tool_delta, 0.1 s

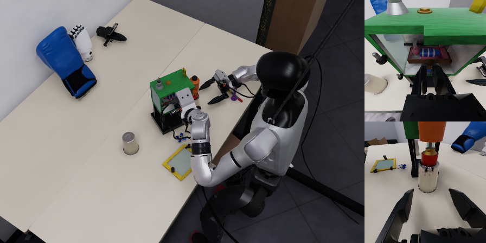R 93 1189 929, -87 30 -39, -41 0 91, 75. L -24 1080 812, -46 39 80, 87 0 50, 10. Camera 1237, 0 83 56, 100 0 0

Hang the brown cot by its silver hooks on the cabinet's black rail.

R500500500500500500501 L499500501500500500490
